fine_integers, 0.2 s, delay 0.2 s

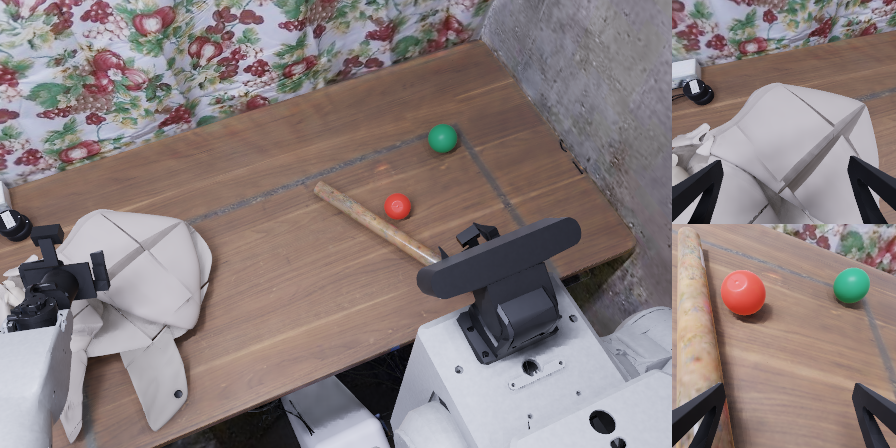R 451 -247 77, 92 -1 -38, 10 -95 28, 89. L 597 492 294, 78 -22 -58, -28 -96 0, 90. Camera -73 281 1308, 47 -21 -86, -40 -91 0
45085,-24686,7695,24445,3661,16354,8943,59719,49228,29443,26578,-3720,13700,8963

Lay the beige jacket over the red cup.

done
